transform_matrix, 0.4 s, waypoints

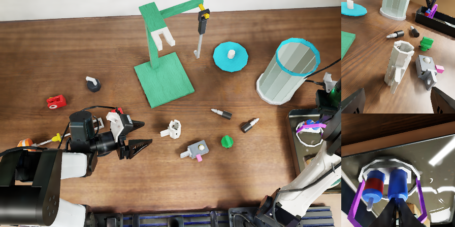R 277 -460 73, -27 6 -96, -21 -98 0, 4. L 252 81 93, 29 -92 -27, -90 -36 26, 64. Camera -1 5 890, 36 0 -93, -4 -100 -1
right matrix: 0.937 -0.214 -0.274 0.277 -0.207 -0.977 0.057 -0.460 -0.280 0.003 -0.960 0.073; gripper: 0.004
left matrix: 0.337 -0.897 0.286 0.252 -0.169 -0.356 -0.919 0.081 0.926 0.261 -0.272 0.093; gripper: 0.064

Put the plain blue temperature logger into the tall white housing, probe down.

right matrix: 0.946 -0.215 -0.242 0.285 -0.212 -0.977 0.038 -0.465 -0.245 0.015 -0.969 0.096; gripper: 0.000
left matrix: 0.632 -0.726 0.269 0.243 0.037 -0.319 -0.947 0.095 0.774 0.609 -0.175 0.122; gripper: 0.066
